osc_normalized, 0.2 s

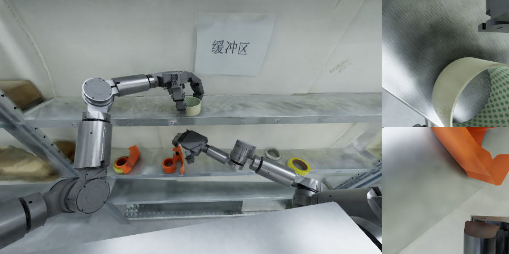R 521 -51 116, 16 8 -98, -95 -27 -17, 106, tips -59 -36 150, -94 -157 147, -69 -176 144, -6 -90 63. L 503 -56 434, -31 -26 -91, 86 -49 -16, 101, tips -59 59 143, -82 171 130, -61 198 127, -11 105 32. Base. Head -8 40. Camera 53 -6 692, 76 -11 -64, -14 -99 1

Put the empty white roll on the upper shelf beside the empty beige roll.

[0.000, 0.000, 0.000, 0.000, 0.000, 0.000, -0.76, 0.000, 0.000, 0.000, 0.000, 0.000, 0.000, 0.000, 0.000, 0.000, 0.000, 0.000, 0.000, 0.003, 0.003, -0.005, 0.002, -0.003, 0.001, -0.63, 0.000, 0.000, 0.000, 0.000, 0.000, 0.000, 0.000, 0.000, 0.000, 0.000, 0.000, 0.000, 0.000, 0.000, 0.000, 0.000, 0.000]
